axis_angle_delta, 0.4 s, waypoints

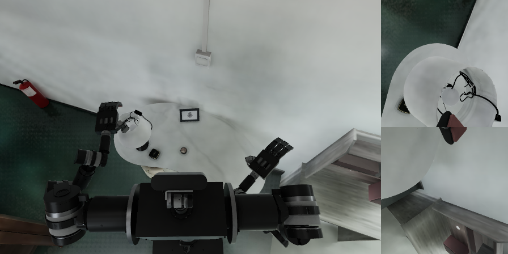R 360 -481 275, 94 0 -33, -1 -100 -1, 117, tips -37 84 167, 69 210 227, 65 238 202, 64 257 170. L 535 385 406, 56 -71 -44, -63 -70 34, 117, tips -32 -93 162, 53 -217 211, 50 -244 186, 46 -261 153. Camera -117 -38 1552, 48 0 -88, -1 -100 -1

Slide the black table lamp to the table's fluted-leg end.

right index: -0.1 0.0 0.0; middle: 0.0 0.0 0.0; ring: 0.0 0.0 0.0
left position: -2.1 10.2 -4.5; rotation: 0.05 0.22 -0.97 8.4; gripper: 11.7; index: 0.0 0.0 0.0
